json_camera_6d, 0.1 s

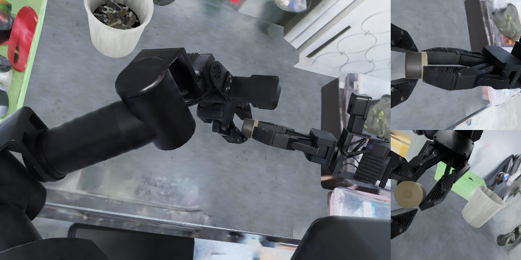R 135 1 727, -96 -24 12, 18 -25 95, 43. L 105 -5 735, 45 36 82, -27 93 -25, 41. Camera 780, 30 -26 -92
{"right": {"position": [0.135, 0.001, 0.727], "rotation": [0.203, -0.937, -0.285, 0.182, -0.250, 0.951], "gripper": 0.043}, "left": {"position": [0.105, -0.005, 0.735], "rotation": [0.849, 0.105, -0.517, -0.270, 0.929, -0.254], "gripper": 0.041}}

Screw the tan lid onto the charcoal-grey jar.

{"right": {"position": [0.135, 0.000, 0.727], "rotation": [0.248, -0.968, 0.043, 0.111, 0.073, 0.991], "gripper": 0.000}, "left": {"position": [0.105, -0.006, 0.735], "rotation": [0.849, 0.106, -0.517, -0.269, 0.929, -0.252], "gripper": 0.000}}
